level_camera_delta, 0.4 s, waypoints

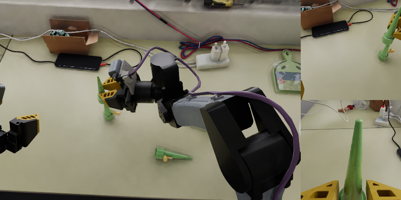R -121 572 390, -97 18 14, 14 -2 99, 22. L -288 485 282, 37 47 80, 91 -1 -42, 93. Camera 699, 0 84 54, 100 0 0

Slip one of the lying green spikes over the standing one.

R504525495499501499481 L500500500500500500500
